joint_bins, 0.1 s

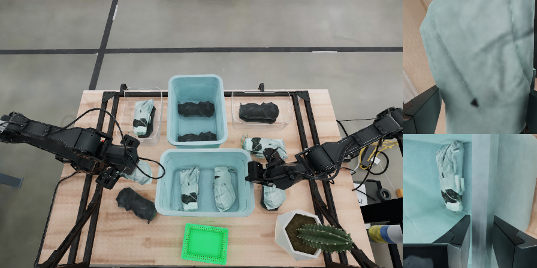R joints 25 70 51 -32 17 109, -88 -149 174, 3 68 -73, -2 -73 -68, 16. L joints -11 61 50 -70 -3 16, -28 288 136, 3 -17 -99, -88 45 -10, 61. Camera -260 7 934, 41 1 -91, 0 -100 -1

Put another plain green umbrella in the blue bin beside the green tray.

128 128 128 128 128 128 0 128 129 133 124 128 130 64
